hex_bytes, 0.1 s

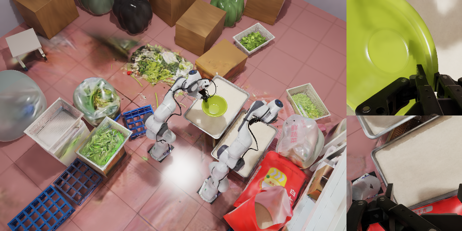R 650 1990 976, -24 97 5, 87 19 45, 88. L 294 2091 1233, 38 90 -21, -72 42 55, 13. Camera 2611, 1 89 46, 100 -1 0

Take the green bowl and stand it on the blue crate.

8008008008008008000017E29647AE80085E8B7FEE
